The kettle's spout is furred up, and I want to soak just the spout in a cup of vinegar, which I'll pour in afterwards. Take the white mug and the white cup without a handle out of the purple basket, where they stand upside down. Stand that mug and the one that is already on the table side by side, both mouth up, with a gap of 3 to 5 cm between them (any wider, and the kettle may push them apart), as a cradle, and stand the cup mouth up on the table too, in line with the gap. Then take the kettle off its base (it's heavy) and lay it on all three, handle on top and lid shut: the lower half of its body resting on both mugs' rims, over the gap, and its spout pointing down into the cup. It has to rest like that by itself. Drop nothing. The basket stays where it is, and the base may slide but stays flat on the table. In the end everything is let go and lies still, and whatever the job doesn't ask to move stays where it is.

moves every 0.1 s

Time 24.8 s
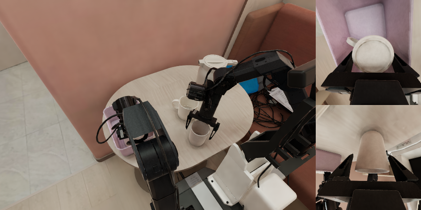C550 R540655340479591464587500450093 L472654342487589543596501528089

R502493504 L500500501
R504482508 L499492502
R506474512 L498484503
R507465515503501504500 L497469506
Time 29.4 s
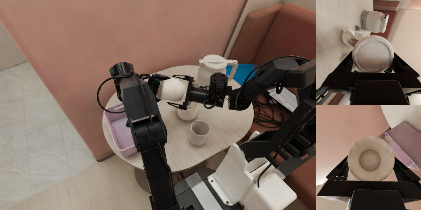C550 R512621371410514541483575436096 L507618371573542554528410533089

R498499501501499500460
R499500500500499500460
R499501500500500500460
R499501500500499500460
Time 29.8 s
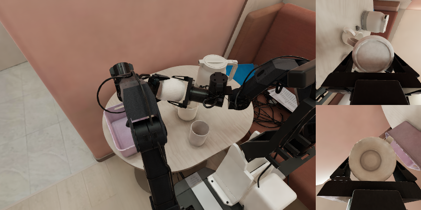C550 R512621371410514541483575437091 L507618371573542554528410533089

hold
hold
L500499501500500499514
L501500500500500499513
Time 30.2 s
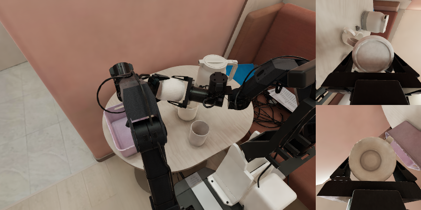C550 R511621371409514540483575436091 L507618371573541554528409532095

L501500500500500500511
L500502500
R500498500 L500502500
R500498500
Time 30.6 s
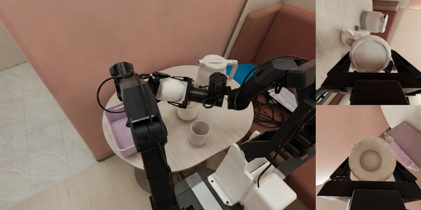C550 R511622371409514540484575436091 L507618371573542554528409532101

R501498500
R500498500
hold
R503501501 L495498497
R506501501 L491496494
R513504502503500497490 L484491488
R519506503506500495490 L478487484502500500500
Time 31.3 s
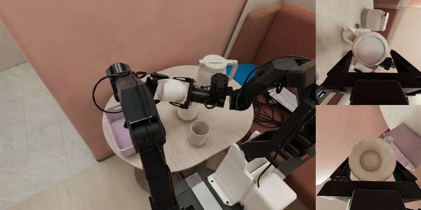C550 R514624371410516540486577438091 L504616367574542553528409532101

R524503502512500489490 L480486481507501503500
R524496500516499485490 L486490479511501507500
R525476499520497486490 L498495474516503511500
R526467498521497487490 L506498470520504514500
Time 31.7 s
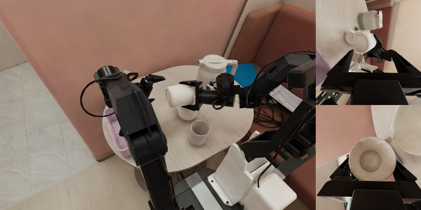C550 R524628371415531542512590458091 L500610359572538559541409509101

R531469498521496485490 L511500467522505515500
R533471495521495485490 L512502465523505515500
R535472496521494485490 L512505465522504515500
R536474496521493485490 L513506464522503516500
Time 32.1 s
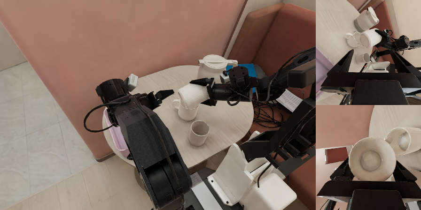C550 R536624369421541545539591484091 L504608348569532565557421478101

R536478497520493484490 L514506464522503517500
R536482497519493484490 L514507463522503517500
R534487497519492484490 L514509464522502517500
R532491498519491483490 L515510465521501517500
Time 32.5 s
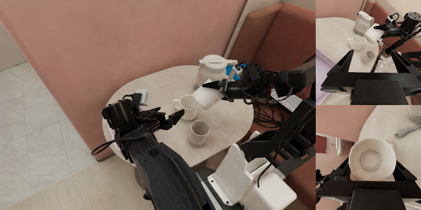C550 R552622368430552549567572518091 L510608333565523572573454449101

R528498500517491482490 L516510465521502518500
R525502501517490481490 L516511466522502518500
R520509502516490481490 L514511471519500515500
R516514502515490480490 L512512475516500514500
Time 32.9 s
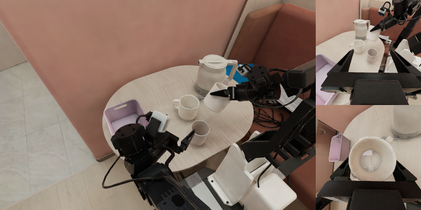C550 R562627368440561552580542543091 L516609321563515576578491438101

R510523503514489479490 L507510484509500509500
R506530503514488478490 L503508492503499503500
R502537504511490480490 L500505497
R499539505509491482490 L500505499
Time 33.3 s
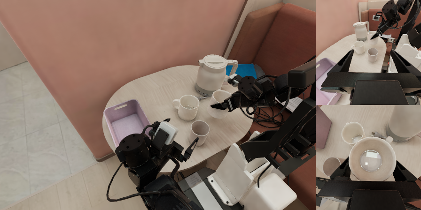C550 R565640368452570553579508561091 L518610318563513577578501437101

R497534504506495489490 L499505500
R498529503503498495490 L499505500
R498517502 L499505500
R498508502 L499505500
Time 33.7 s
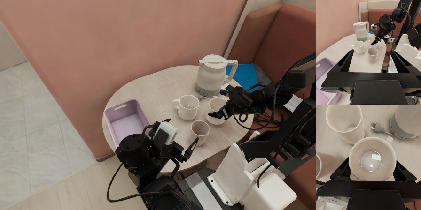C550 R565651369456572553576499565091 L518610318563513577578500437101

R497499502 L499504500
R497496502501501503490 L499503500
R497495502
R497495502
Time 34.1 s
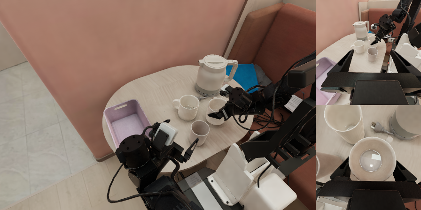C550 R565652369456572553576499565091 L518611318562513577578500437101

R497495502
R497495502
R498496502
R498497501
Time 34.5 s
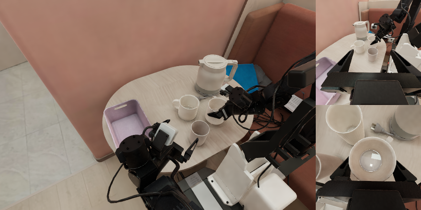C550 R565651369455571554576499564091 L518611318562513577578500437101

R499497501
R499498501
hold
hold
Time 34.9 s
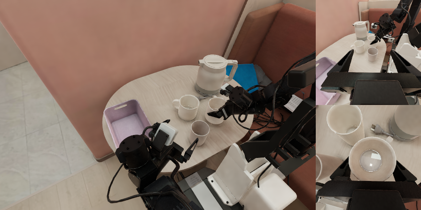C550 R564651369455571554577500564091 L518611318562513577578500437101

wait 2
R500502500
R500504499
R502508498499500498490
R503513498499499497490
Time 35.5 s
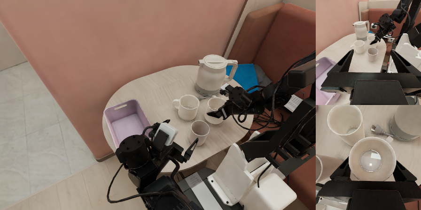C550 R564651369455571554577501564091 L518611318562513577578500437101

R503514498
R503515498
R502512498
R502510498
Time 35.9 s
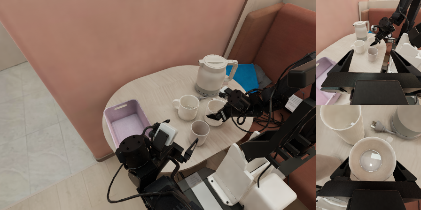C550 R564655369455571554577500564091 L518611318562513577578500437101

R501507498499499499514
R501505498499499499512
R502504498499499499510
R505506498499499497500
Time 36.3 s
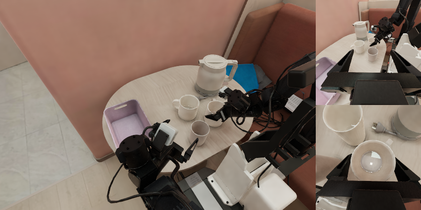C550 R563654369453570554577502564100 L518611318562513577578500437101

R507502495499499497500
R510499492499499496500
R513490487
R516483482
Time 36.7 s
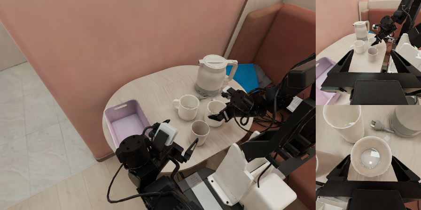C550 R567652367455571554577500564101 L518611318562513577578500437101

R520475481501500500500
R523471482501501501500
R529471500505504504500
R533473518509507507500
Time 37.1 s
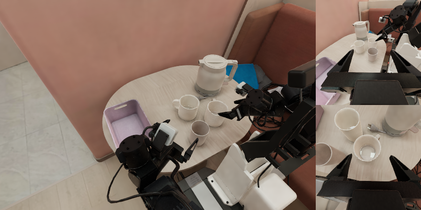C550 R575640364455566560580501560101 L518611318562513577578500437101

R537481539513514508500
R537487551514519508500
R532496559515522507460
R526503562515524505460
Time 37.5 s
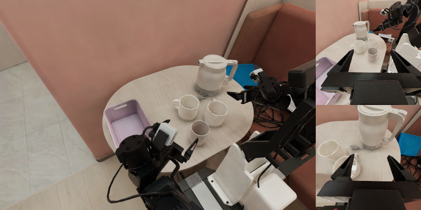C550 R587632385465544583593503537078 L518611318562513577578500437101

R521515563513524502460
R517524563510524500463
R516532556507521497475
R514535549505517496489
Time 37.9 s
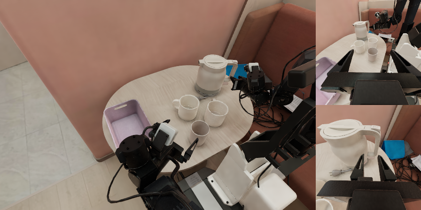C550 R593637408491528596600504508033 L518611318562513577578500437101

R511530530502510496500
R507523516500506496500
R503513505499502497500
R501508501
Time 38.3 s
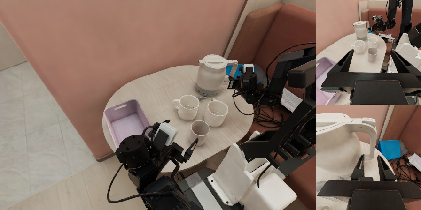C550 R595642415499526597600502500032 L518611318562513577578500437101

R501506499
R501505499
R501505499
R501504499
R500503499
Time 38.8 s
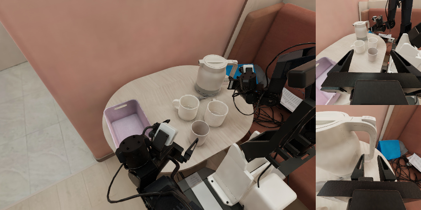C550 R595643415500526596600501500032 L518611318562513577578500437101

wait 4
R500502500
R501503501500501500500
R501505503500503500500
R501506506500504500500
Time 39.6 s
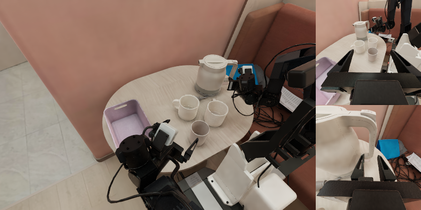C550 R595645415501527596600500499032 L518611318562513577578500437101

R500507513500503501500
R501508519
R501508523
R501507525
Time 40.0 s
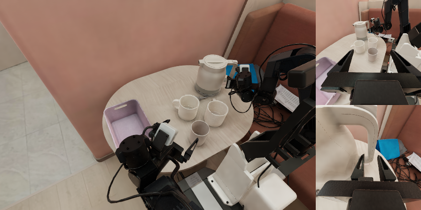C550 R596648422503528596600500497032 L518611318562513577578500437101

R500505521
R500504517
R499502510501501500469
R499500506501501500469
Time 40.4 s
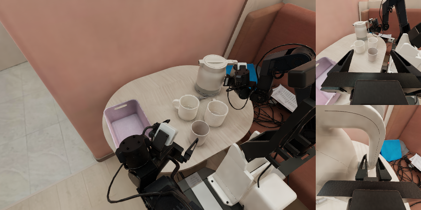C550 R595649427503527596600501497018 L518611318562513577578500437101

R501499503500501500482
R502500503500501500484
R502500503500501500484
R502500503500501500484
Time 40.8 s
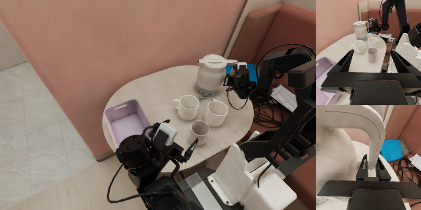C550 R595649427503527596600501497017 L518611318562513577578500437101

R500495502500501498490
R498490501500501495490
R494479500500501490490
R490471499501500485490
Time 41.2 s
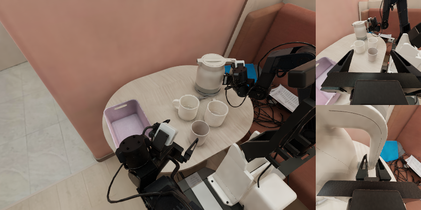C550 R594646428506529596600491496017 L518611318562513577578500437101

R486466499501500483490
R483465499501500484490
R481465499502500484490
R479466499502500484490
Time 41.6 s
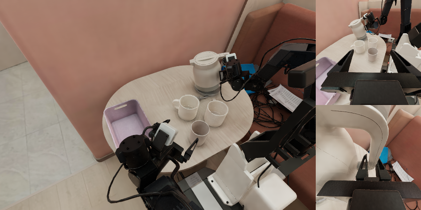C550 R588637428513527595594466497017 L518611318562513577578500437101

R478467500502500485490
R475468501501500485490
R473468500502500486490
R471467500502500487490
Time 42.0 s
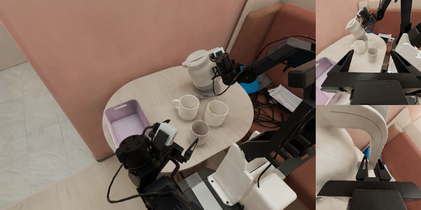C550 R580628428519525595583444498016 L518611318562513577578500437101

R470467500502500489490
R469466501502500491485
R469463500503500494485
R468458500504500496485
